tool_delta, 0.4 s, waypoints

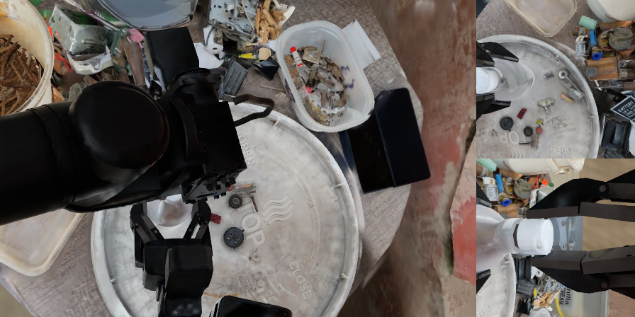R 84 732 156, -7 31 95, 100 0 7, 63. L 82 646 155, 1 100 -1, 97 -1 25, 28. Camera 864, 23 93 28, 97 -24 0

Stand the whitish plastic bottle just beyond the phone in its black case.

R500499499500500500460 L500500505500500501472
